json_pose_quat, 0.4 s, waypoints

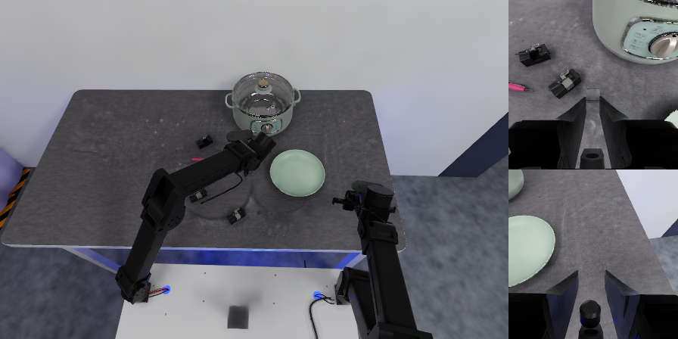R 270 -358 124, 75 -14 -65, -19 -98 0, 31. L 454 6 92, 68 17 -71, 21 -98 -2, 16. Camera -122 -44 926, 52 1 -86, 1 -100 -1
{"right": {"position": [0.270, -0.358, 0.124], "rotation": [0.039, 0.903, -0.085, 0.419], "gripper": 0.031}, "left": {"position": [0.454, 0.006, 0.092], "rotation": [0.052, -0.920, -0.096, -0.376], "gripper": 0.016}}

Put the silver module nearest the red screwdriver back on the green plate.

{"right": {"rotation": [0.039, 0.903, -0.085, 0.418], "gripper": 0.032}, "left": {"position": [0.385, -0.126, 0.069], "rotation": [-0.019, -0.923, 0.046, -0.382], "gripper": 0.000}}
